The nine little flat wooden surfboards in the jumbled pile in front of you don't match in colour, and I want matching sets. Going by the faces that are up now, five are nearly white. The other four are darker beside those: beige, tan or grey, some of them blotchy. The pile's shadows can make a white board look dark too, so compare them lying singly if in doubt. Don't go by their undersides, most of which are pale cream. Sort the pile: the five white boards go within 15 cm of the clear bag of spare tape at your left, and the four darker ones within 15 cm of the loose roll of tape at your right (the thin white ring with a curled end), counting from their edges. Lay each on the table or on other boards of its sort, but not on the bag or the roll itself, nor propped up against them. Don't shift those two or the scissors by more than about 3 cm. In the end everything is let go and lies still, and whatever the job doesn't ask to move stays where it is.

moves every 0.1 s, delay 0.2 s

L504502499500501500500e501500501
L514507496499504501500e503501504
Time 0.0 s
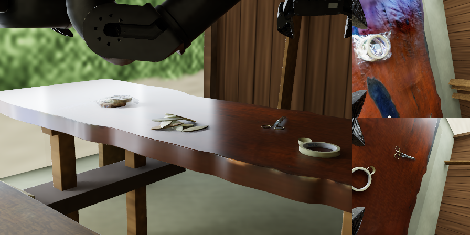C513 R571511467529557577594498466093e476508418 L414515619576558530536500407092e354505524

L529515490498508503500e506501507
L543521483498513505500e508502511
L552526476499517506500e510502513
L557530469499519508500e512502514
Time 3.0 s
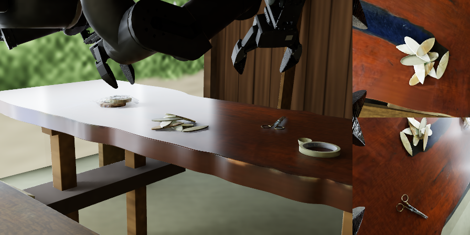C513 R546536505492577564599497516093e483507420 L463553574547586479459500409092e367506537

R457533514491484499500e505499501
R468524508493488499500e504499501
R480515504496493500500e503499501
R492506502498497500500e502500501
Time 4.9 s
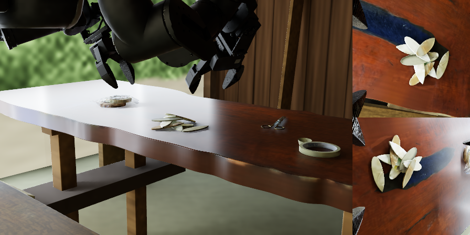C513 R518549536475574562590494543093e487507425 L463553574547586479459500409092e367506537

R478482551513502504500e506499516
R476481551512502506500e506499517
R476478550512503507500e507498518
R477478549512505507500e507497518
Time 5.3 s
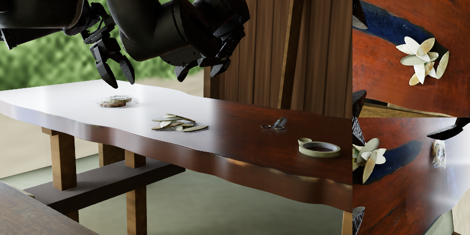C513 R510541559473558577592492538093e490506432 L463553574547586479459500409092e367506537

R477479546510506508500e507497518
R478481543508506509500e507496519
R480482541507507509500e507495520
R481486537505509510500e507495519
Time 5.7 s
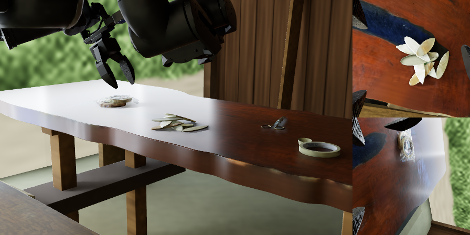C513 R503534576475543586595497530093e493505438 L463553574547586479459500409092e367506537

R482490533503509510500e507494519
R485494530501509510500e508493519
R488500526499511510500e508493520
R489505522496511509500e507492519
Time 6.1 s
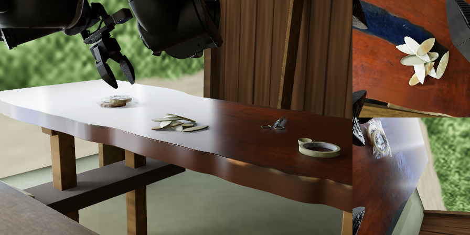C513 R497529591482535592598510516093e496503445 L463553574547586479459500409092e367506537

R490512516493511508500e506492519
R493515512492512508500e507491518
R495521507490512507500e507491517
R497525502488511505500e506491517
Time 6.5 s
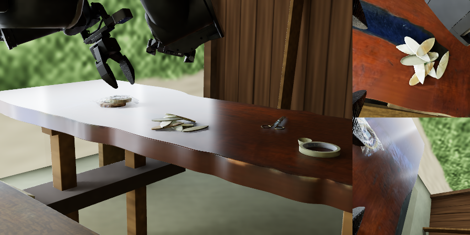C513 R494532598494539592597524496093e499500453 L463553574547586479459500409092e367506537

R499526498487511504500e506490516
R501527493486511503500e506490515
R502529488486511502500e505490514
R503528483485511501500e505491513
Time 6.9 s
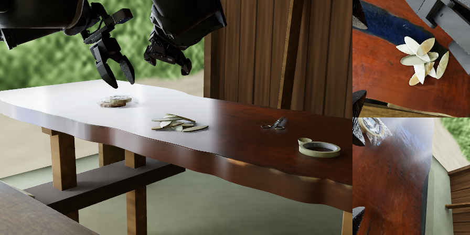C513 R495545597508558581591528471093e502496460 L463553574547586479459500409092e367506537

R504529479484510500500e505491513
R506525478484509500500e504490512
R508523476484508499500e504491511
R508520475485508498500e504491510
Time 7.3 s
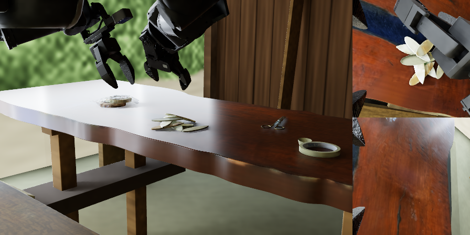C513 R497556589518573566585522453093e504492464 L463553574547586479459500409092e367506537

R507517474486507498500e503492509
R507514475487506497500e503493508
R508511477488506497500e502493507
R506508479490505498500e502494506
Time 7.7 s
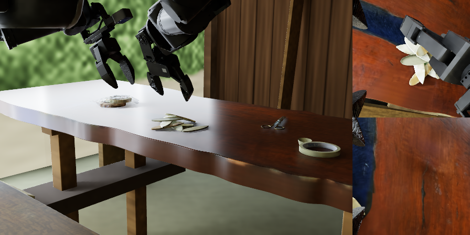C513 R501564578526585546579508439093e505489468 L463553574547586479459500409092e367506537

R506506482492504498500e502495505
R505504486493503498500e501496504
R504503489495502498500e501497503
R501501495e500498502
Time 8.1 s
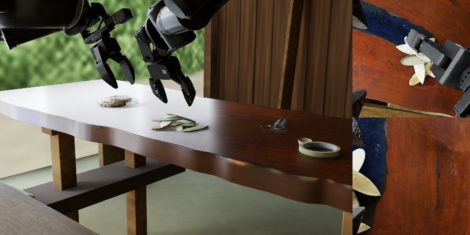C513 R504568568532590530574495433093e506487470 L463553574547586479459500409092e367506537

Re500499501
hold
hold
hold
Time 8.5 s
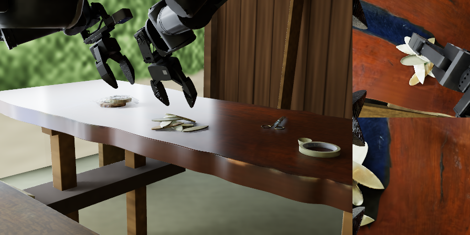C513 R504568567533590528574493433093e506486471 L463553574547586479459500409092e367506537

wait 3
R500502500499500500464
R500504500499500500464
R499505500500500500469
R498505500500500500486
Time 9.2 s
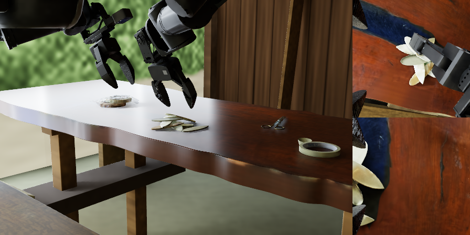C513 R505569567533590527573493432070e506486471 L463553574547586479459500409092e367506537

R498505500
R498505500
R498505500
R498506500e502496503
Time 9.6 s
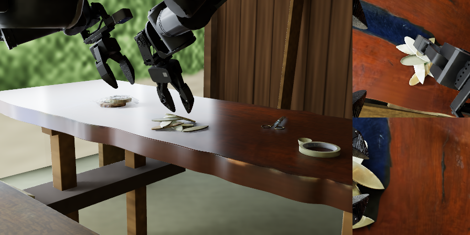C513 R505570567534590527573493432057e506486471 L463553574547586479459500409092e367506537

R498506500e502496503
R500504500
R500505500
R499505501
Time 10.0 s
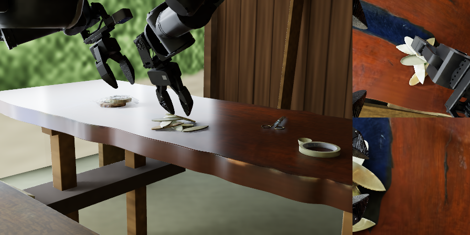C513 R504572567533590527573493432057e506486472 L463553574547586479459500409092e367506537

R499504500
R498502500
R498501500
hold
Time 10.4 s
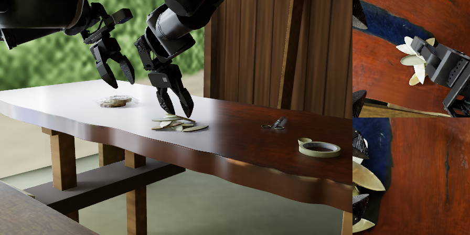C513 R504573567534590527573493432057e505486473 L463553574547586479459500409092e367506537

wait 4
R500500500500500500464
R500500500500500500464
R500500500500500500473
R500500500500500500489
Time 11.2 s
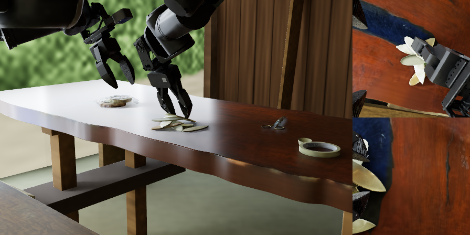C513 R504574567533590527573493432032e505486473 L463553574547586479459500409092e367506537

R499493499500500501495
R499485499
R500474501
R502467503
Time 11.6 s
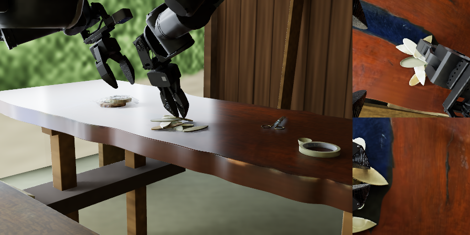C513 R503571566533591527573493433022e507485472 L463553574547586479459500409092e367506537

R502464503e516485500
R502464502e516484501
R504478502
R502492502
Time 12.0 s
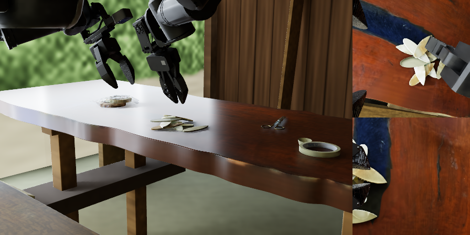C513 R503560567533591526573494432022e510482472 L463553574547586479459500409092e367506537

R502499500
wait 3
R501515501500501497500e495502504
R501540504501501492500e483506513
R499546504500499490500e479507514
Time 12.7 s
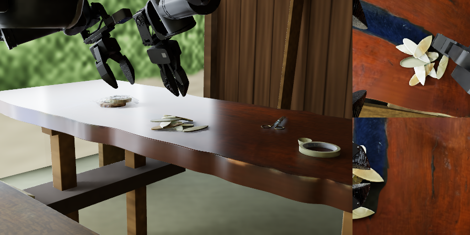C513 R504557568534590527573493432022e511480472 L463553574547586479459500409092e367506537

R498526499499499494500e487504508
R500506500
hold
hold
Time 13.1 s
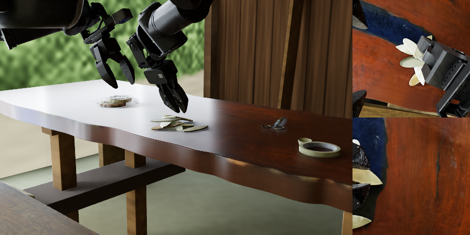C513 R504569569542586528572487432022e506482476 L463553574547586479459500409092e367506537

hold
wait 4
R500502500500500500530
R500504500500500500530
R500505499500500500522
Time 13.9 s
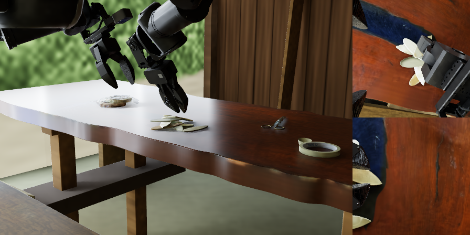C513 R505569569542586528572487432025e506482476 L463553574547586479459500409092e367506537

R499506499500500500508
R498506499
R498506499
R498506499
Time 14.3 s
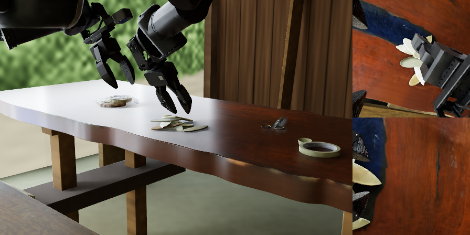C513 R505571569543586528572487431050e505483476 L463553574547586479459500409092e367506537

R499504499
R499504499
R499505500
R499506499
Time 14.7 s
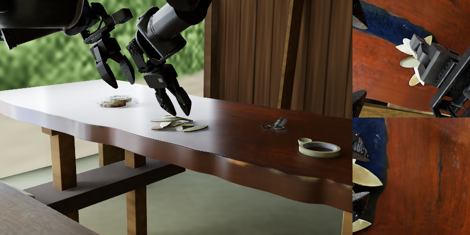C513 R505572569543586528572487431050e505483477 L463553574547586479459500409092e367506537

R499506499
R499506499
R498505499
R498503499
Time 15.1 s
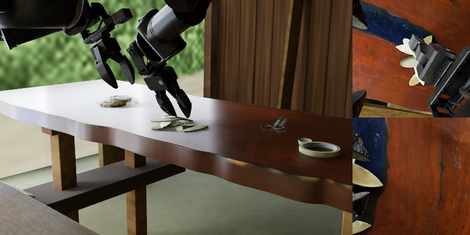C513 R505574569543586528572487431050e504483477 L463553574547586479459500409092e367506537

hold
hold
hold
R500501500500500501470
R500500500500500501470
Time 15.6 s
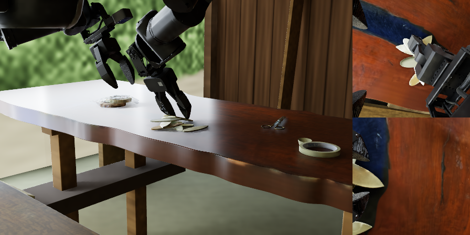C513 R504575569543586528572487431050e503484477 L463553574547586479459500409092e367506537

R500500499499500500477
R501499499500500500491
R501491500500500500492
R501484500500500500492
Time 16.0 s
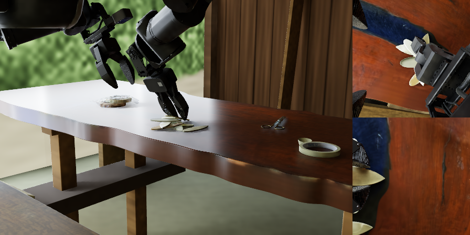C513 R504575569542586528572487432029e504483477 L463553574547586479459500409092e367506537

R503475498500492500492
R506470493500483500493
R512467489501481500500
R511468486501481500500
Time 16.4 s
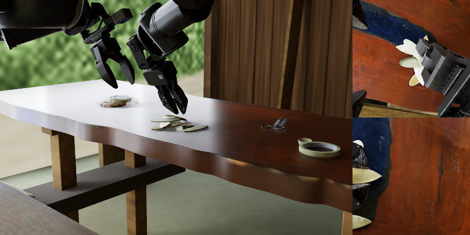C513 R504569567539587531577487438022e509481474 L463553574547586479459500409092e367506537

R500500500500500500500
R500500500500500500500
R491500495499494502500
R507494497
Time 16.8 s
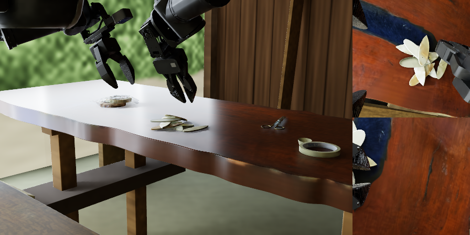C513 R505562565533587537586488451021e519475468 L463553574547586479459500409092e367506537

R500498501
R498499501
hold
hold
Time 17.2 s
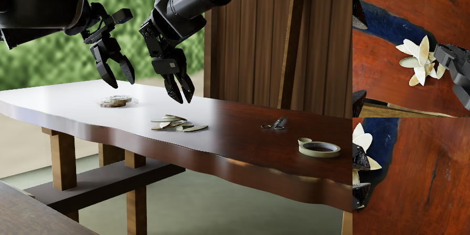C513 R507561564533587537587488452021e518476469 L463553574547586479459500409092e367506537

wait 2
R497504502499505500500e493504507
R490513505495515502500e476511520
R479521503492522504500e462516529
R479519499492519504500e467513523
R489511497496508502500e484507510
R500503499
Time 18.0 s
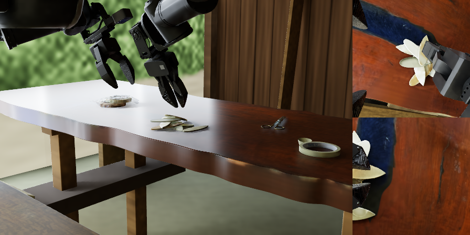C513 R500567565536591521574486435021e510479475 L463553574547586479459500409092e367506537

R503501499
R503501499
R503501499
R503501499
R502501499
hold
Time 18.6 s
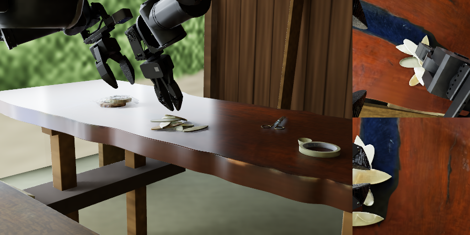C513 R500567565536591520573486433021e507480477 L463553574547586479459500409092e367506537

hold
hold
R500502500500500500522
R500504499500500500522
R500505499500500500517
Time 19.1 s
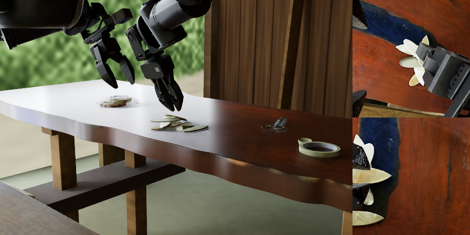C513 R500567565537591520573486433025e507480477 L463553574547586479459500409092e367506537

R499505499500500500507
R499506499
R498506499
R498505499
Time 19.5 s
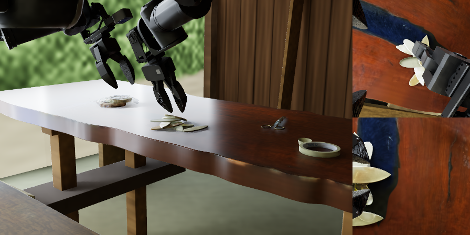C513 R501569565537591520572486432042e507480477 L463553574547586479459500409092e367506537

R498504499e501496503
R498504499e501495504
R499504500
R499504501
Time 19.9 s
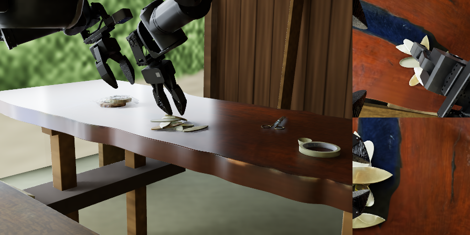C513 R501571564536591520572486432043e507480477 L463553574547586479459500409092e367506537

R498505500
R498505500
R497504499
R498502500
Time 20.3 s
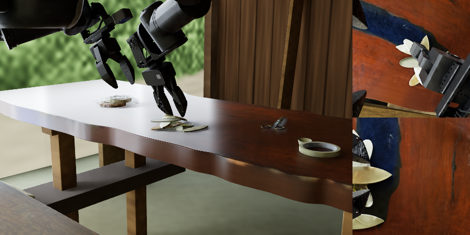C513 R501573564537591520572486432043e507480478 L463553574547586479459500409092e367506537

R498501500
R498501500
R498501500
R498501500
